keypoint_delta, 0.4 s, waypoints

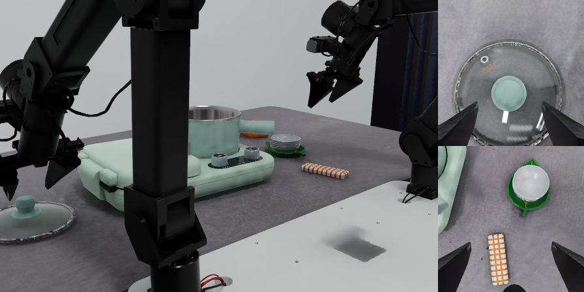R 238 197 1080, -36 87 34, 69 0 72, 87. L -321 290 760, -36 87 33, 66 -1 75, 67. Camera 361, 0 27 96, 100 0 0

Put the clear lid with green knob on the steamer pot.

R500500500497500497503500504 L497505502495500497501499504
